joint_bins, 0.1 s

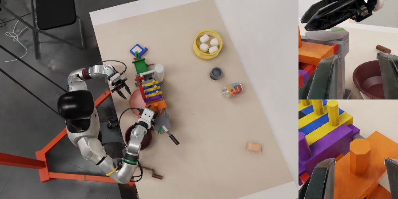R joints -57 -59 35 -28 87 38 -14, 328 -9 183, 62 70 -36, 75 -66 -1, 35. L joints 7 40 19 -40 -51 21 -51, 214 83 193, 40 -92 5, -92 -40 0, 27. Camera 224 -340 1413, 7 29 -95, 97 -24 0

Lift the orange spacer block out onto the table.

128 128 128 128 128 128 128 111 128 128 128 128 128 128 128 81
